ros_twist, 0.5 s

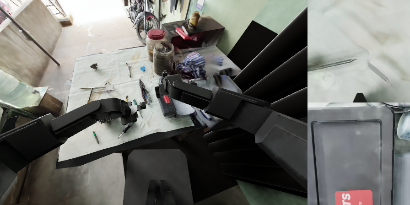R 574 -54 67, 26 6 -97, 22 -98 0, 98. L 418 121 76, 12 -37 -92, -97 -23 -4, 0. Base. Camera 220 25 578, 50 0 -87, -1 -100 -1

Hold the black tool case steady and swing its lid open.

right_twist: {linear: {x: 0.001, y: 0.004, z: -0.035}, angular: {x: 0.02, y: 0.00, z: 0.00}}
right_gripper: {position: 0.100}
left_twist: {linear: {x: 0.053, y: -0.117, z: -0.009}, angular: {x: -0.31, y: -0.16, z: 0.62}}
left_gripper: {position: 0.000}
cmd_vel: {linear: {x: 0.000, y: 0.000}, angular: {z: 0.000}}
